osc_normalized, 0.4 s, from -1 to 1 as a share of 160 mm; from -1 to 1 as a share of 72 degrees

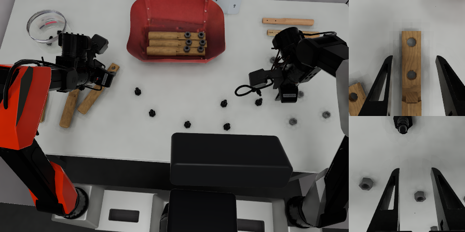R 330 -258 51, 1 0 -100, 100 6 1, 32. L 380 263 49, 56 -30 -77, -47 -88 0, 47. Camera -41 48 800, 35 0 -94, 4 -100 1

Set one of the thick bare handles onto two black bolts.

[0.028, -0.141, 0.007, 0.002, 0.005, -0.125, 0.41, 0.036, -0.002, -0.098, -0.001, -0.005, 0.000, 0.11]
